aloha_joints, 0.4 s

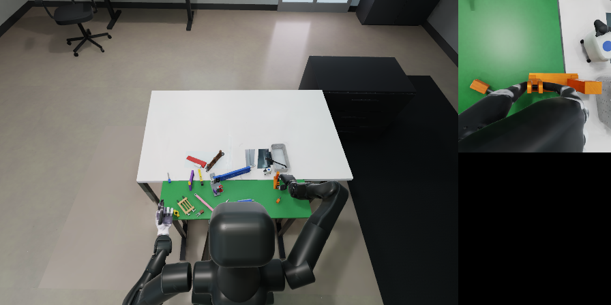R joints -89 -50 135 -1 61 13 -32, 485 -277 37, 6 34 -94, 99 -14 1, 18, tips 2 93 166, 2 132 184, -10 96 122, -27 101 119, -48 106 117. L joints 13 41 -12 -33 -100 -24 28, 358 342 171, 71 -14 70, 70 29 -65, 20, tips -4 104 163, -3 145 171, 7 110 114, 24 113 115, 42 111 114. Camera -88 40 1249, 56 -3 -83, -4 -100 1
[0.229, 0.715, -0.215, -0.581, -1.738, -0.424, 0.484, 0.21, -0.004, 0.104, 0.163, -0.003, 0.145, 0.171, 0.007, 0.110, 0.114, 0.024, 0.113, 0.115, 0.042, 0.111, 0.114, -1.561, -0.878, 2.364, -0.025, 1.058, 0.230, -0.565, 0.19, 0.002, 0.093, 0.166, 0.002, 0.132, 0.184, -0.010, 0.096, 0.122, -0.027, 0.101, 0.119, -0.048, 0.106, 0.117]

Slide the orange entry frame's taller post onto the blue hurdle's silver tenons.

[0.229, 0.715, -0.215, -0.581, -1.738, -0.424, 0.484, 0.26, -0.004, 0.104, 0.163, -0.003, 0.145, 0.171, 0.007, 0.110, 0.114, 0.024, 0.113, 0.115, 0.042, 0.111, 0.114, -1.681, -0.933, 2.372, -0.038, 1.002, 0.176, -0.421, 0.00, 0.002, 0.093, 0.166, 0.002, 0.132, 0.184, -0.010, 0.096, 0.122, -0.027, 0.101, 0.119, -0.048, 0.106, 0.117]
